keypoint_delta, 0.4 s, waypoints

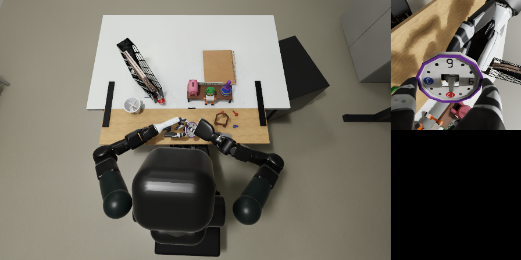R -10 973 343, -57 64 52, -61 -75 26, 76, tips 13 15 207, 18 108 203, -3 55 138, -25 64 135, -47 75 136. L -26 1001 347, 92 -9 -38, 38 0 93, 37, tips 7 46 189, 16 136 185, 25 88 133, 47 96 126, 69 107 120. Camera 1120, 1 95 32, 100 -1 0

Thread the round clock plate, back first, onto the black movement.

R496504506472466511528534489t500500500 L499500500487501467515500536t500500500i500500500
